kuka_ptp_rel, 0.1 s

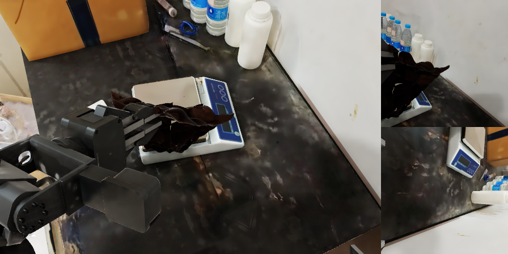R joints 54 -8 -41 -159 -23 48 31, 260 -330 134, 79 21 -57, 26 -97 1, 107. L joints -42 46 -42 -154 -30 55 -62, 404 37 333, 64 -61 -48, -56 6 -83, 10. Camera 154 0 742, 49 -4 -87, -9 -100 0

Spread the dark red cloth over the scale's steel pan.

L: PTP_REL {A1 -0.42, A2 -0.71, A3 0.69, A4 2.98, A5 1.47, A6 -2.47, A7 0.70}
L: GRIP(0.0)
